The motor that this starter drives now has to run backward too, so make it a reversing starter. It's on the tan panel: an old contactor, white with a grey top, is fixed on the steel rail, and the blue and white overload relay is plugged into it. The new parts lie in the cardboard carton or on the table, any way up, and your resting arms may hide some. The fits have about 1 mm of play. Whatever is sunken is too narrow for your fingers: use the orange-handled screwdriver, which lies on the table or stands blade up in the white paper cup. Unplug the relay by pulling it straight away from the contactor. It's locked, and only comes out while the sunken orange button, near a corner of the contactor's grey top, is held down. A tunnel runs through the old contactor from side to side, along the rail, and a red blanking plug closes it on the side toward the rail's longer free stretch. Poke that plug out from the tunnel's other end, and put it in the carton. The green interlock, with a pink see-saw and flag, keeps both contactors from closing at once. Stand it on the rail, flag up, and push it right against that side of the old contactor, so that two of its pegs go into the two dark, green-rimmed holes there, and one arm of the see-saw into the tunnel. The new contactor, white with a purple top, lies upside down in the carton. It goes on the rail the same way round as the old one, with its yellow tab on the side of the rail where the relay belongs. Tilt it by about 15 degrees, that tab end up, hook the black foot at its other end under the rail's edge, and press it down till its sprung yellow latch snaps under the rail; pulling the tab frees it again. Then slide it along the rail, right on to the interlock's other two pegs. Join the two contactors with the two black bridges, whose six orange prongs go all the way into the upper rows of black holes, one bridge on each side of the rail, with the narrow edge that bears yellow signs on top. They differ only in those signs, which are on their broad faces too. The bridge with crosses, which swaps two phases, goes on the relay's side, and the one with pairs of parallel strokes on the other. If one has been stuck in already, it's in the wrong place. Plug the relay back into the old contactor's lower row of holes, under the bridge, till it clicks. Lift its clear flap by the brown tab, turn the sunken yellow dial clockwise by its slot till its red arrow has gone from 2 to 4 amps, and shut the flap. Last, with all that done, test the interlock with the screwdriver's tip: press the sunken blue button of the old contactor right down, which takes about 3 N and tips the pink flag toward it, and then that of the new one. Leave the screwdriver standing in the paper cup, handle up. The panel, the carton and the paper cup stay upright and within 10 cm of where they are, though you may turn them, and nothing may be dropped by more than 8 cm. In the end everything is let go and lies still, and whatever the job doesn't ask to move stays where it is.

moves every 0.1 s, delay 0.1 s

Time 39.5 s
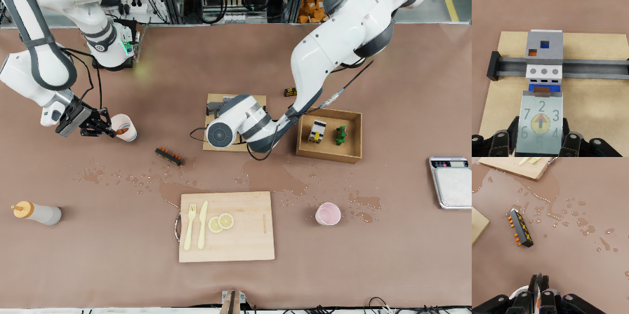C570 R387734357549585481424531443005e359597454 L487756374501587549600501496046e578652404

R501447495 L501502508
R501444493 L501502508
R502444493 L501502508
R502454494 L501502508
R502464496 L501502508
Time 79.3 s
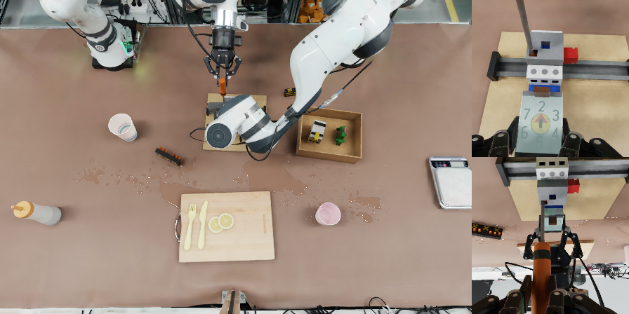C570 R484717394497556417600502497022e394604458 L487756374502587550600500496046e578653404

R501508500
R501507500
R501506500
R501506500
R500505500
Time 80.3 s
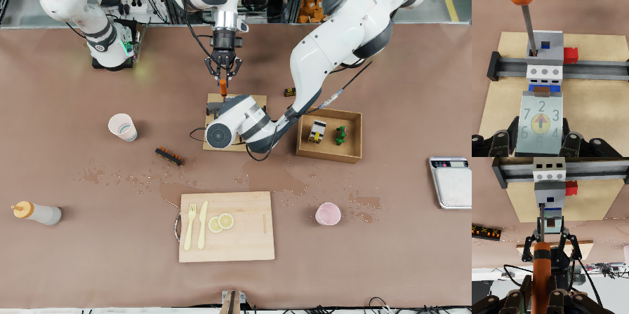C570 R485718394497555417600500497022e395605458 L487756374502587550600500496046e578653404

R498504500
R498504500
R498504500
R498504500
R498504500
R498504500
R498504500 L500500498
R498504500 L501500496500499500490
R498504500 L501500494
R498504500 L500500491
R498504500 L500500489
R498504500 L499500489
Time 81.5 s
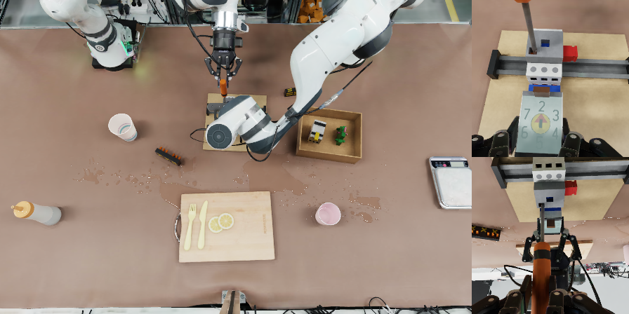C570 R485718394497555417600500497022e396605458 L487756373502587550600500497046e577654404

R498504500 L499500489
R498504500 L499500489
R498504500 L499500488
R498504500 L499500487
R498504500 L499500485
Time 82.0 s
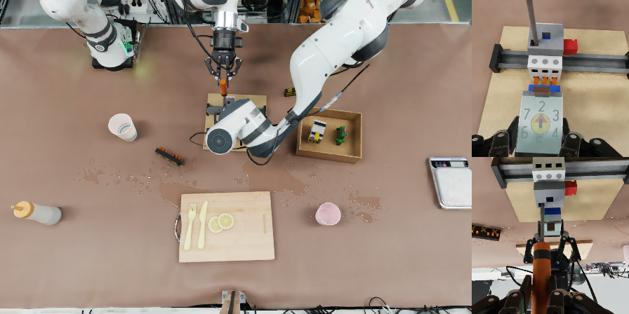C570 R485718394497555417600500497022e396605458 L487756370501587550600500497046e576657403

R498504500 L499500483
R498504500 L499501482
R498504500 L499501481
R498504500 L499502483
R498504500 L499502484
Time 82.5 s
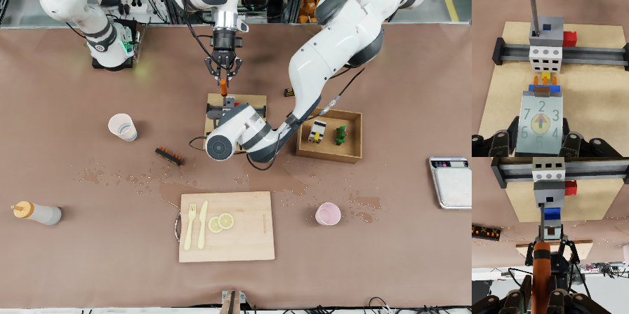C570 R485718394497555417600500497022e396605458 L487756365501586551600500497046e575661403

R498504500 L500502488
R498504500 L500502491
R498504500 L501502493
R498504500 L502501494
R498504500 L503500494
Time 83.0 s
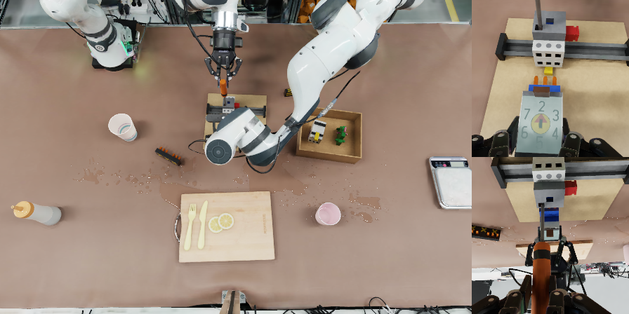C570 R485718394497555417600500497022e396605458 L486756364501586551600501498046e573665404

R498504500 L503500494
R498504500 L503500495
R498504500 L501500497
R498504500
R498504500
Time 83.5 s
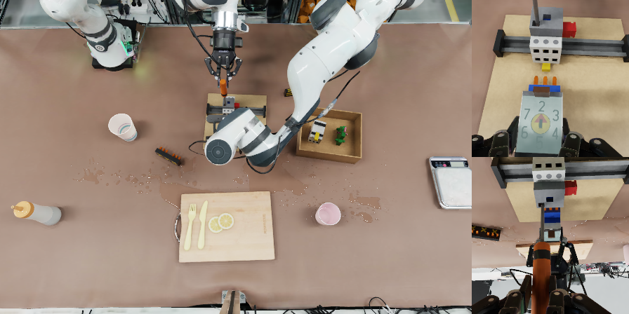C570 R485718394497555417600500497022e396605458 L487756362502587550600500497046e573665404

R498504500
R498504500
R498504500
R498504500
R498504500
R497493500 L500500500500500500517
R497482500 L500500500500500500517
R486473497501502501490 L500500500500500500517
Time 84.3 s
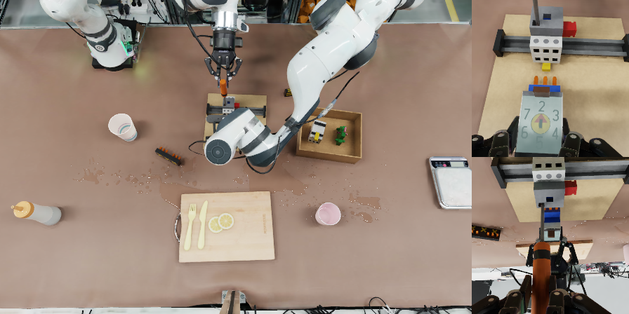C570 R485718394497555417600500497022e394604458 L486756362502587550600500497057e573666404

R476463494503503500490 L500500500500500500511
R451458487505508501490 L501502500
R427457483508512501490 L502503500
R407460479509515502490 L502503500
R396464479510516502490 L501503500
